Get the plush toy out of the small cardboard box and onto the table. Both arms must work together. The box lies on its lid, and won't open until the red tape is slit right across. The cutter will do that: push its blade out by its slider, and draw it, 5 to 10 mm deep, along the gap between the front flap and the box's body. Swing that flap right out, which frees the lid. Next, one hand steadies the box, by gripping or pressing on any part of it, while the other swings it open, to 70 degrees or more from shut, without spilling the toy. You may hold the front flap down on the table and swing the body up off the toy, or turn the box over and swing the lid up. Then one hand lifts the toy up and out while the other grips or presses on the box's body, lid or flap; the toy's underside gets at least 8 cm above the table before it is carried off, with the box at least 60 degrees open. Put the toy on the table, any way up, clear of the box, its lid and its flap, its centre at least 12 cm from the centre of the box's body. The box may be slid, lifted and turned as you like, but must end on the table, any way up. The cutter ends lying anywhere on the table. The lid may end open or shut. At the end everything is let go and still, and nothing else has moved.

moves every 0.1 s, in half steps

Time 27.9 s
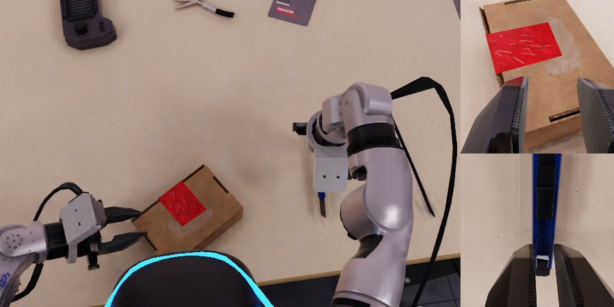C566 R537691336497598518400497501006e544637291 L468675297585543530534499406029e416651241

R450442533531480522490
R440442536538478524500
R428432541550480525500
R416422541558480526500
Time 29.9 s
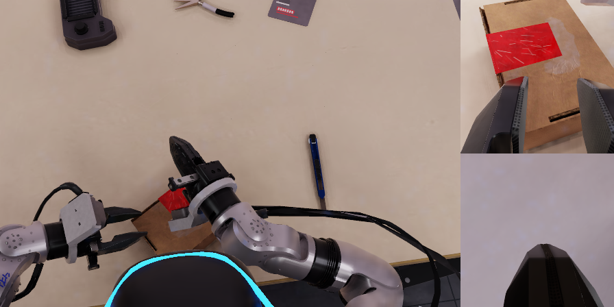C566 R478653323444506582430443456000e547667275 L468675297585543530534499406029e416651241

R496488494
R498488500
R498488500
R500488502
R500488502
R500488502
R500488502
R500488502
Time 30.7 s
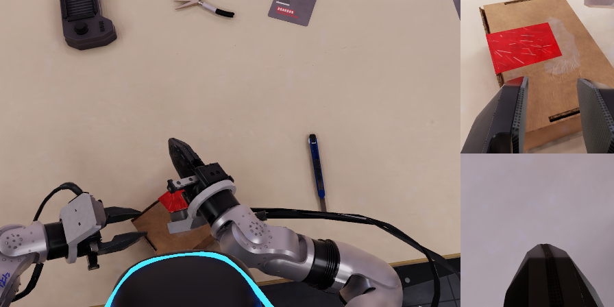C566 R478653323444506583430443457000e547667275 L468675297585543530534499406029e416651241

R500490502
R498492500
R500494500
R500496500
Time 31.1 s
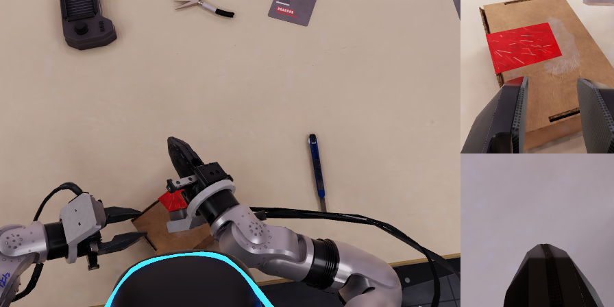C566 R478652323444505583430443456000e547666275 L468675297585543530534499406029e416651241

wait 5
R515508509493498490514
R529518516485494481507
R544530523474492470505
R546536523470490466500
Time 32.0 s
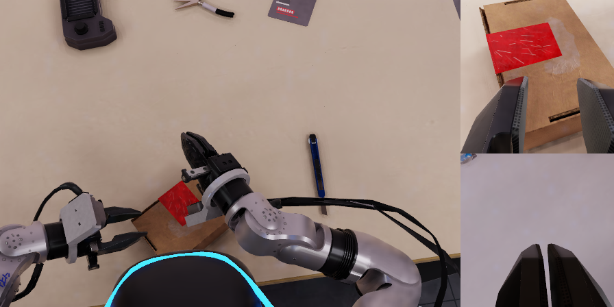C566 R484655326444518581424450458005e553660277 L468675297585543530534499406029e416651241

R558544524463492460507
R568554530457492457507
R582562529451494455511
R590566528447494457508
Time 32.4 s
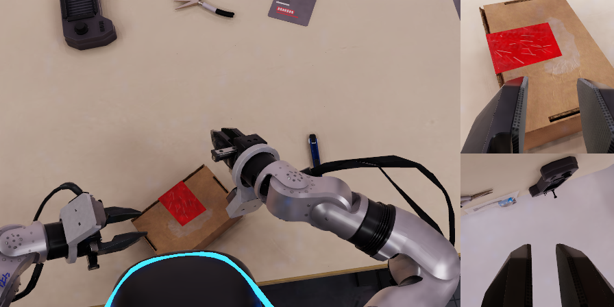C566 R496663331450550571414464465017e560648278 L468675297585543530534499406029e416651241

R598568524445496459511
R602572522443498462508
R603572513444502464510
R603568509446506465507
